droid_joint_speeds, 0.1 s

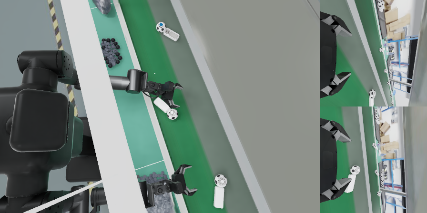R joints 0 -7 3 -88 -8 12 7, 564 -218 140, 95 16 -28, 16 -99 -5, 107. L joints 3 14 -6 -96 8 24 -8, 534 215 115, 88 -23 -43, -26 -97 -2, 105. Camera 387 -102 1158, 1 26 -97, 100 -5 0

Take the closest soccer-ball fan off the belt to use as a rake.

[0.00, 0.00, 0.00, 0.00, 0.00, 0.00, 0.00, 0.00, -0.06, 0.76, -0.36, -0.47, 0.29, 1.01, -0.25, 0.16]
